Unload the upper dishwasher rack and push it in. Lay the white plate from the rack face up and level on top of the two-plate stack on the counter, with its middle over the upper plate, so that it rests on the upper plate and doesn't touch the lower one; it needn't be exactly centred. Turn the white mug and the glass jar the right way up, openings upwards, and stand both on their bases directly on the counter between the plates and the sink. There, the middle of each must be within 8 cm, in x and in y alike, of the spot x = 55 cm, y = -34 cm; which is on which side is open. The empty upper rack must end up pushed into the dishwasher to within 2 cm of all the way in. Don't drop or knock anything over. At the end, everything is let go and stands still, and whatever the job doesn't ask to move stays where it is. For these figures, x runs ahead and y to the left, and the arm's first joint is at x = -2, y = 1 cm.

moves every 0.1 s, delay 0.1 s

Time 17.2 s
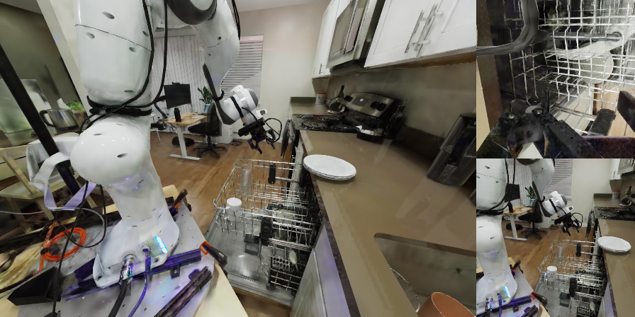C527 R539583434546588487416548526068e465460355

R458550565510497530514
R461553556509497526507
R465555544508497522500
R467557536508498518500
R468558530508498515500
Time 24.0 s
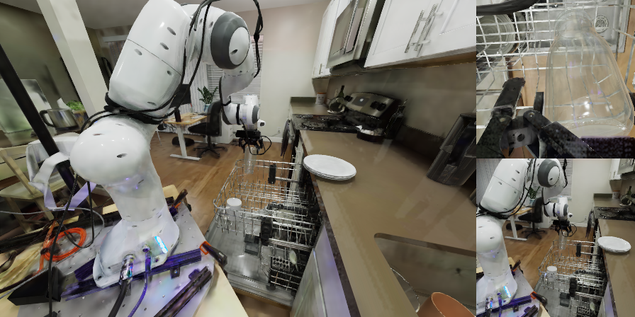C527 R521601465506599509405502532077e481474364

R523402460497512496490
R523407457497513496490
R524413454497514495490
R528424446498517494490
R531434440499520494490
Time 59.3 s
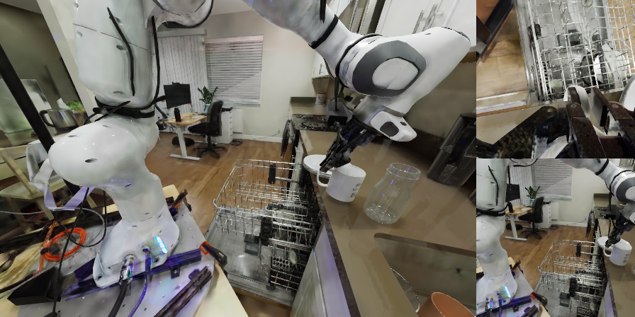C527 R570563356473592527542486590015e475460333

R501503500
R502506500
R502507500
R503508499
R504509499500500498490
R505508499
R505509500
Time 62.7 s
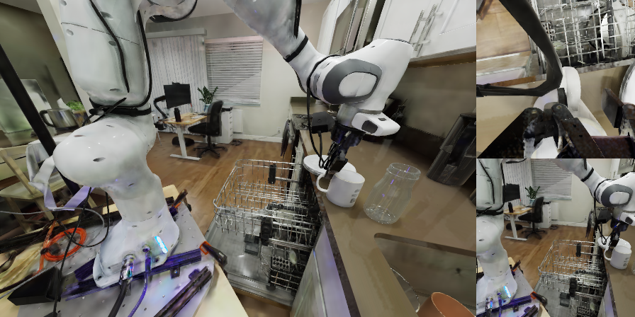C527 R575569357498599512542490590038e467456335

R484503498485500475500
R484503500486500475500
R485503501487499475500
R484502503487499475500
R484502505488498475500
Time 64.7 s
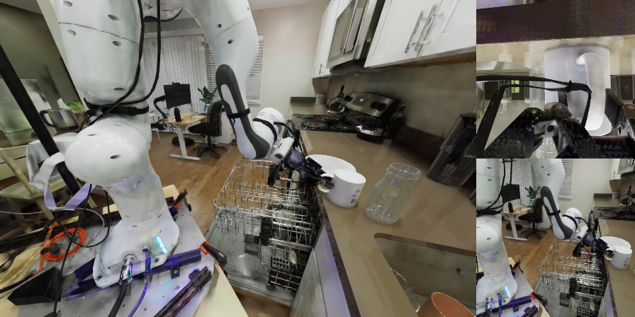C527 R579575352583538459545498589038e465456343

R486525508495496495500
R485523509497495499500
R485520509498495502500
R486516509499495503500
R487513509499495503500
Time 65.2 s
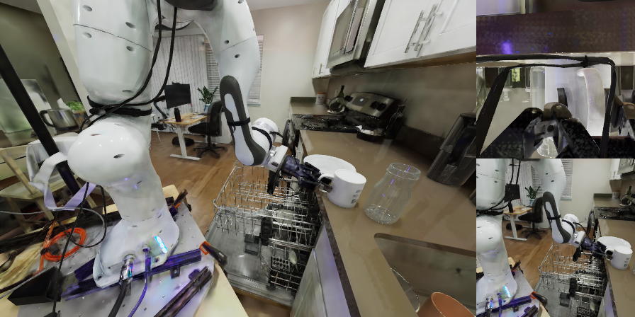C527 R578578352586529457545498589038e469459346

R487513509499495503500
R487514509499495504500
R486514510499495504500
R486514510499495504500
R486514510499495504500
R486514510499495504500
R486514509499495504500
R487514508499495504500
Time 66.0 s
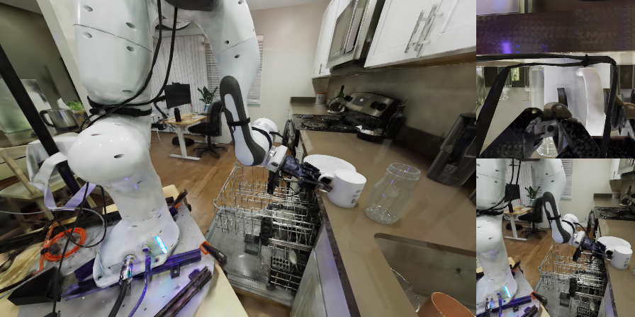C527 R578579353586529458544498590038e469459346

R490511504500497503500
R492508502500498503500
R494507502
R494506502
R494506502
R494506502
R494506502
R494506502
R494506501
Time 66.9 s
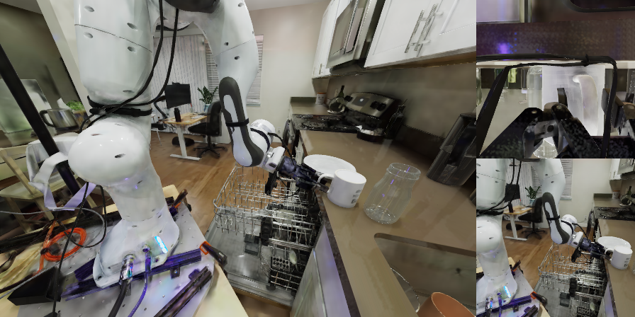C527 R577580354587529459543500590038e469459347

R495505501
R497503501
R498501501
hold
hold
R499501501501499500462
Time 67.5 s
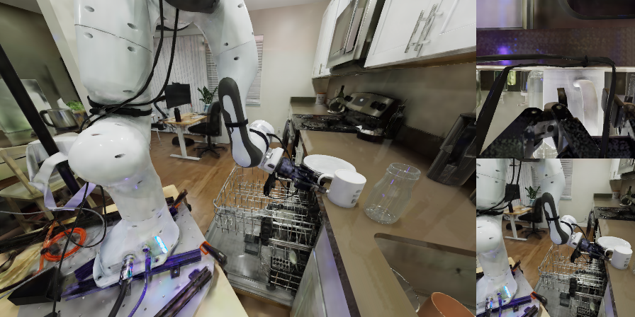C527 R575581354586530460542500591038e469459347

R499501501501499500462
R499500500501499500465
R499500500501500500475
R499500499501500500484
R499500499501500500484
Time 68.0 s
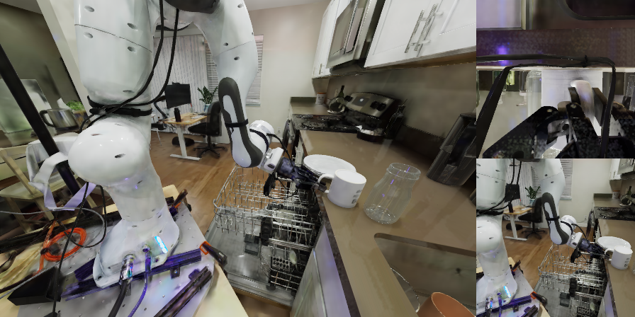C527 R575582354587530461541500591015e469459347

R499500499501500500484
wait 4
R496489501
R494478502
R492470502492499503490
R491462501483498504490
R492458498466496508490
R493458498454494511490
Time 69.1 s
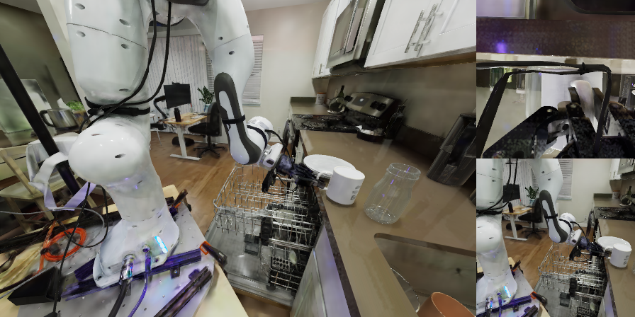C527 R574578355587531461538508592015e466457346

R494459495444492512490
R495461494439492512490
R495464493436492513490
R495465494435493513490
R496467495435495514490
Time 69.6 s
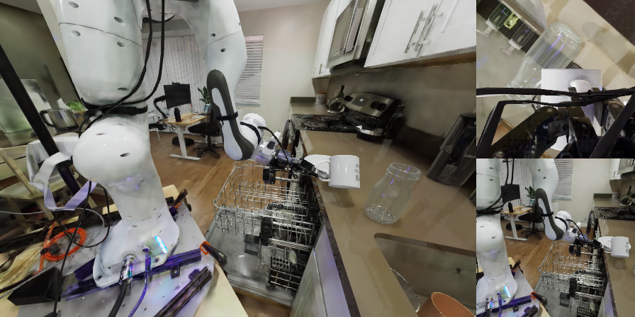C527 R572569354588519456519570569015e462456346

R497469496435496514490
R499472497434498515490
R501475498434499515490
R502479499434501515490
R503481500435502515490
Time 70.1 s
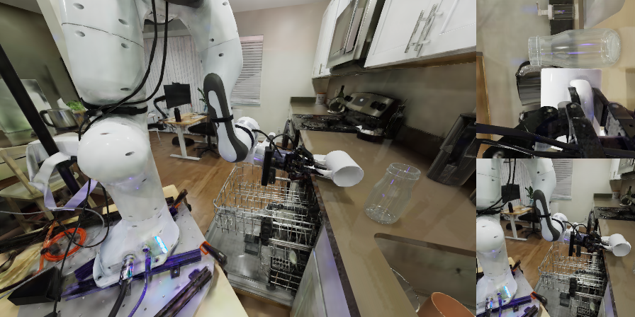C527 R570563353589504454495600499015e462456348

R504484500435505515490
R505486500434507514490
R506488500434508513490
R508489501434509512490
R509491503436510511490
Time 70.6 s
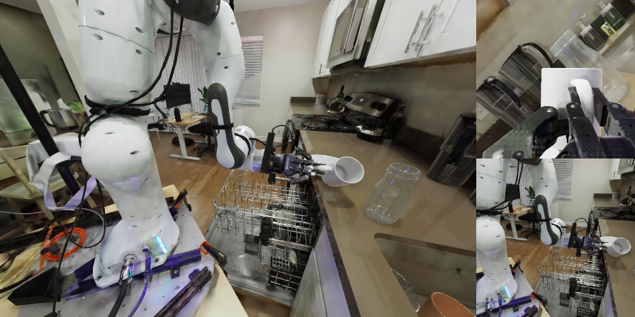C527 R569561352588488455473566430015e468460354

R510492504439510510490
R511495506450508507490
R513498507460507504490
R515502509474505501490
R516504510484504498490
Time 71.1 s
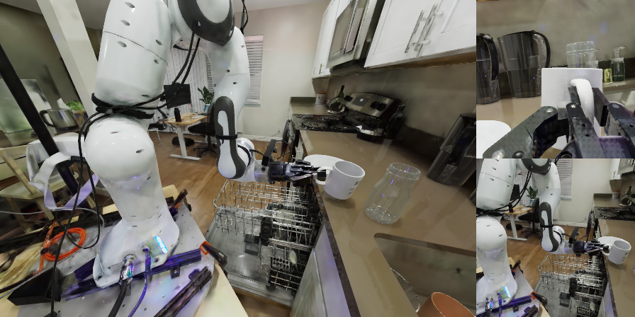C527 R570564352589477460462509408015e474467360

R514500509490503496490
R511494507493502495490
R508489504494502494490
R506486503494502494490
R505484503495502494490
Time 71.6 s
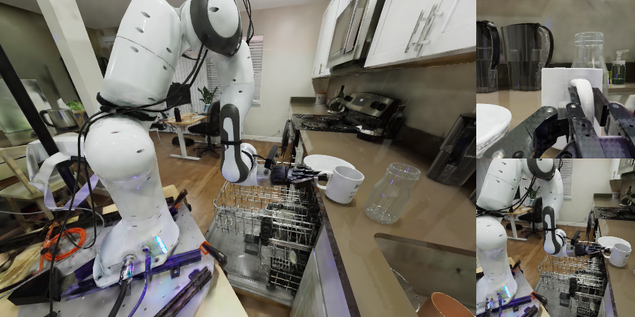C527 R573569354589476461461502408015e478471363

R505484503495502495490
R504484503495502495490
R504484503495502495490
R504484503495502495490
R504484503495502495490
R504485502495502495490
R504488502496502496490
R502493501497502497490
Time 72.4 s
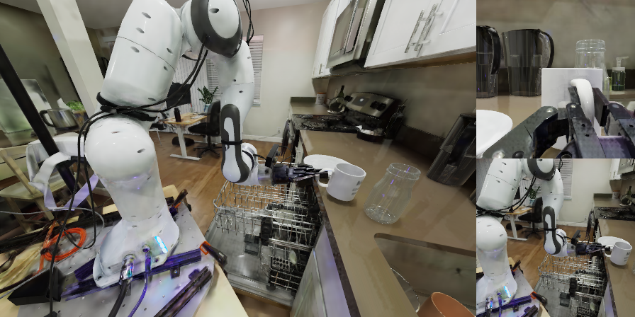C527 R574566354588472462460501408015e478472364

R501496500498501498490
R500497499
R500497499
R500496500
R500496500
R500496500
R500496500
R500496499
R500497499
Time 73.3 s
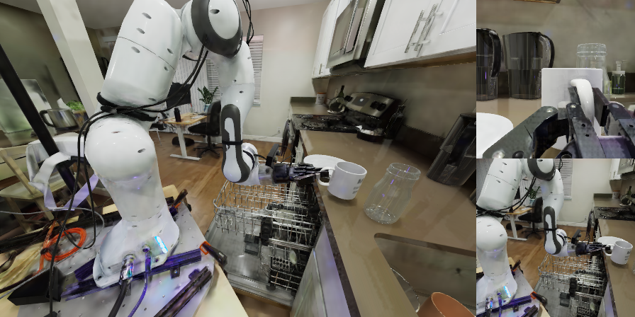C527 R574566354588471462460500408015e478472364

hold
hold
hold
hold
hold
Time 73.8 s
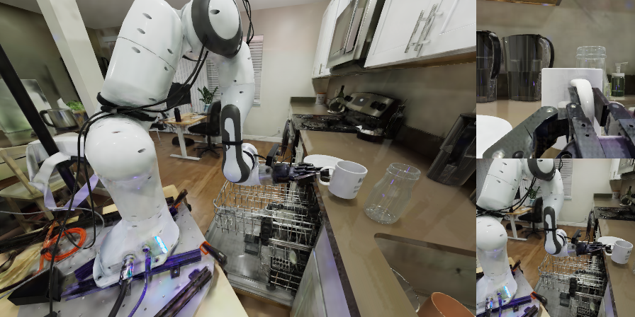C527 R574565354587470462460499408015e478472364

hold
R501503499
R503505498
R503506498
R504507498
R505508497
R505508497
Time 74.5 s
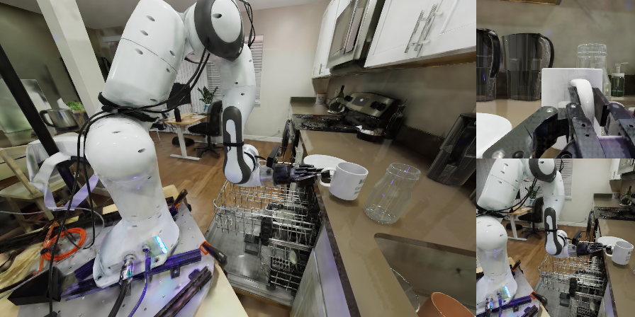C527 R575566354587470462459499409015e480473365

R504509497
R503510498
R503509498
R502510498
R501510498
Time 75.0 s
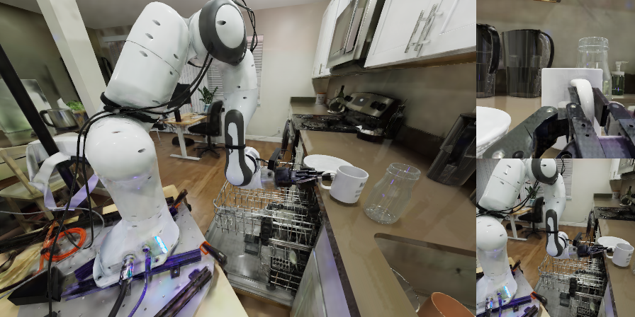C527 R576569354587470462459497409015e481476366

R501509498
R500510497503500499490
R500511497503500499490
R500510497503500499490
R499511497503500499490
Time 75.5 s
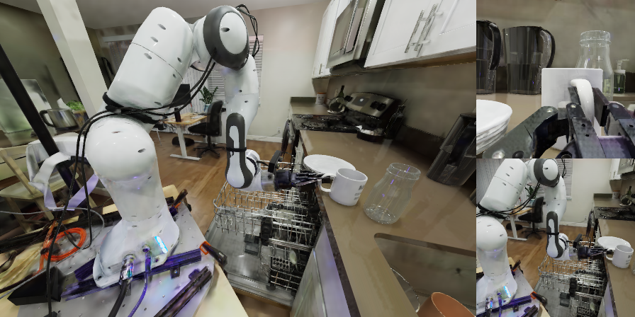C527 R577572354587469462459497409015e483478368

R499513497503500500490
R499515496503500500490
R498517496504500501490
R498520496504500501490
R500500500500500500490
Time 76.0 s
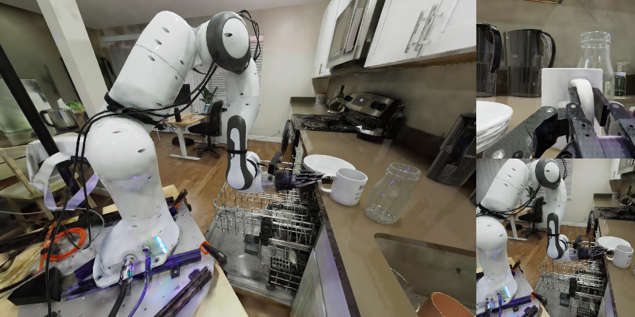C527 R577572354587467462459498409015e484480369

hold
hold
hold
hold
hold
R500501499501500500522
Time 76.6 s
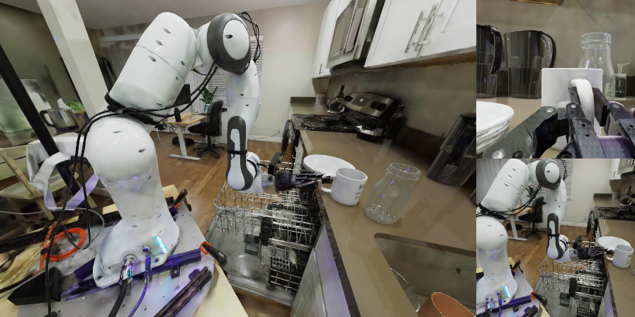C527 R577572354586466463460497409015e484480369

R500501499501500500522
R500501499501500500522
R499502499501500501514
R498504499501500501506
R498504499
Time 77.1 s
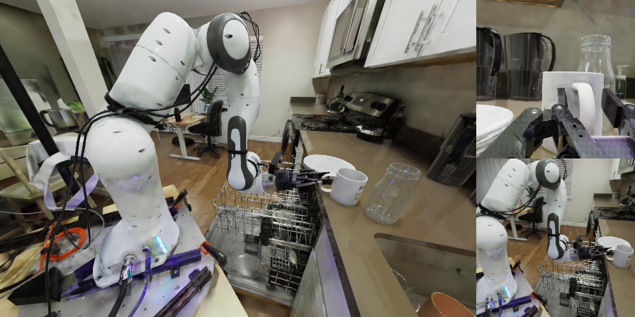C527 R578571354586465463459497409037e484480369

R498504499
R498504499
R498504499
R498504499
R498504499
R498504499
R487502504505500508500
R476500510509500515500
R466494515512500521500
R461486517514500523500
R451484525519502520500
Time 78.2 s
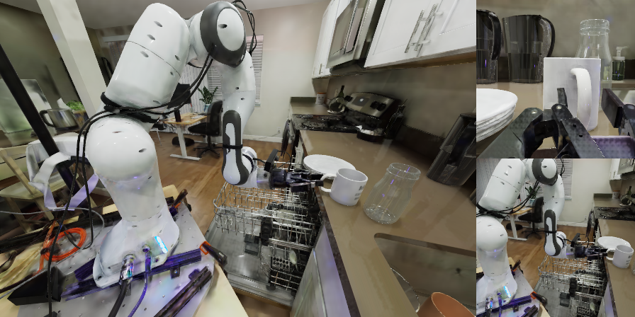C527 R572575357589480460459500409037e479474367

R443486531525504516500
R435493541530507512491
R431500548533508508491
R430507551536509506488
R431512552536510504495
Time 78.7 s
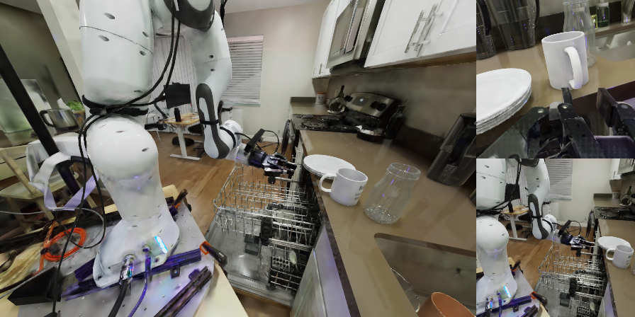C527 R550573371586511451450522416028e461459359

R433517552536511503493
R436520553535511503500
R438524556535511503493
R438526557534511503500
R438527558533511503492
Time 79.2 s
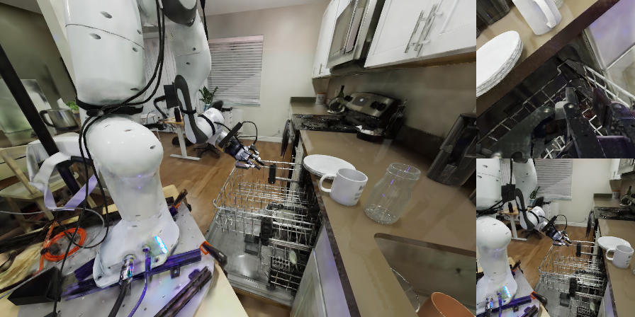C527 R525580389579535450439549438019e452457359

R437529559533511503500
R437530560533512503493
R437533561533512503500
R437534561532512504492
R437535561532512504500
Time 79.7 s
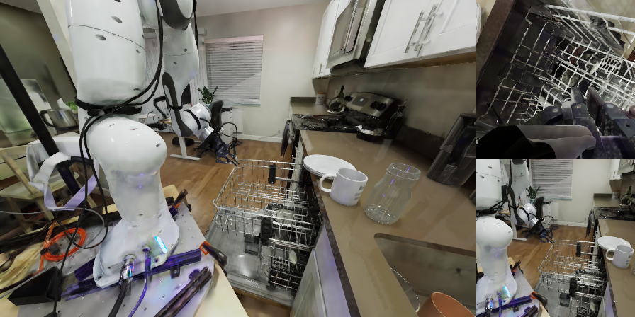C527 R497591412571560462430567476007e447457363

R441539556529512504493
R446543552527511504500
R458551541522509503500
R467558534518508503500
R480566525513505502500
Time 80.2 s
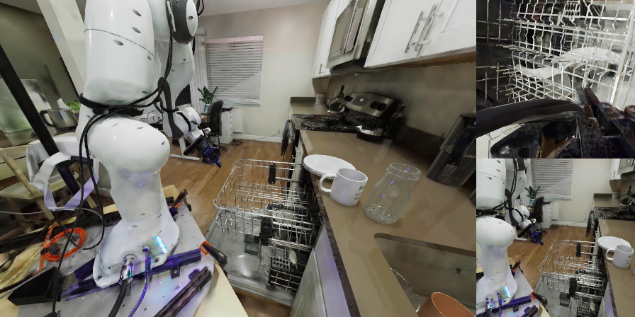C527 R475604429564573477426567509000e448462372

R489572519510504501500
R499572514507502501500
R504569511505502501500
R511562510504501500500
R515555509
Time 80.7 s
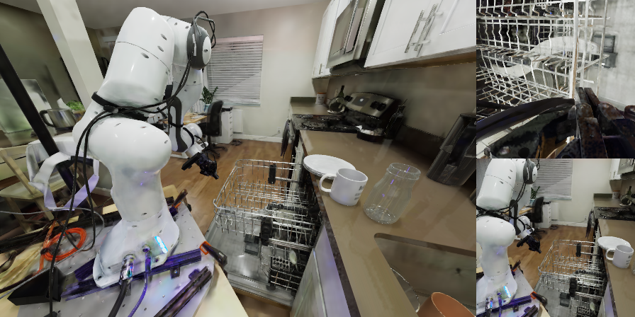C527 R470626432562577481426564520000e453474385

R513538510
R509524510
R505512511
R504505512502498500500
R503503508
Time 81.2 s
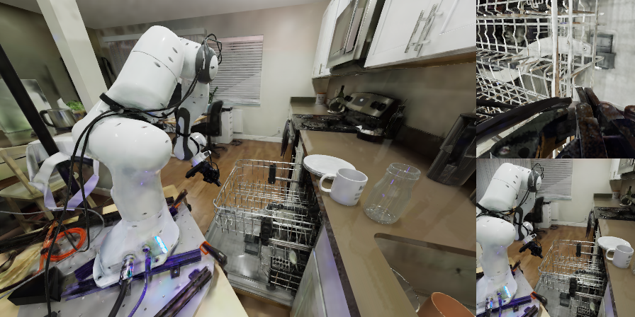C527 R473638433561577482426564521000e456483392

R502502504
R502502501
R502503500
R502503500
R502503500
R506502499
R510502498
R514502497
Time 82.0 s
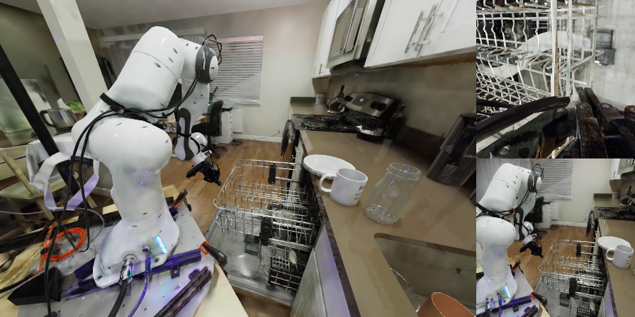C527 R474638434562577483426564521000e456484392

R516502496
R516501495
R516501494
R516500494
R516500493
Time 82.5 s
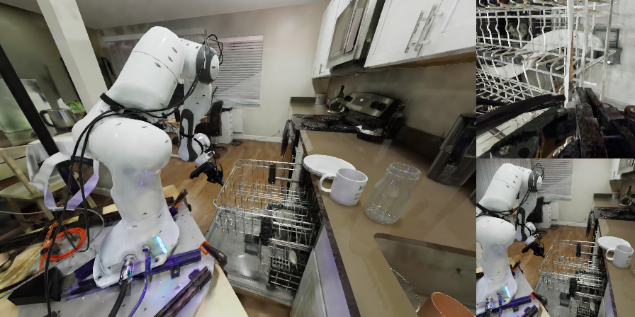C527 R479638434562577483426564522000e458484392

R523499490
R531498487
R541497484
R549496482
R558495479
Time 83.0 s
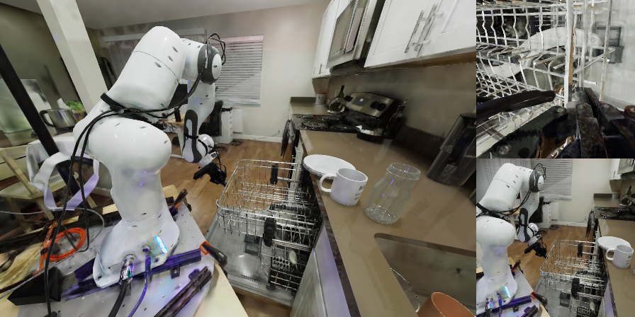C527 R484640433561578485426563522000e460484391

R564494477
R573492475
R578491473
R583490473
R586490473
